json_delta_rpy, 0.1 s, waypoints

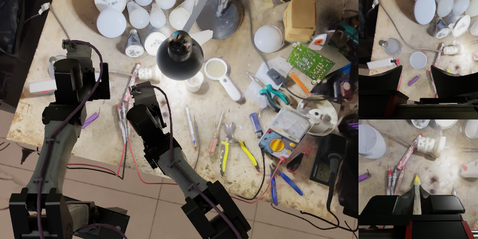R 348 164 29, 65 41 -65, 54 -84 1, 13. L 366 335 119, 68 19 -71, 26 -96 0, 86. Camera 122 0 1154, 20 6 -98, 29 -96 0

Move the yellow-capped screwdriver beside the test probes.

{"right": {"position": {"x": 1.6, "y": 5.3, "z": 1.1}, "rotation": {"roll": 0.6, "pitch": -0.6, "yaw": -0.2}, "grip": 0.00}, "left": {"rotation": {"roll": -0.4, "pitch": 0.3, "yaw": -0.2}, "grip": 1.00}}
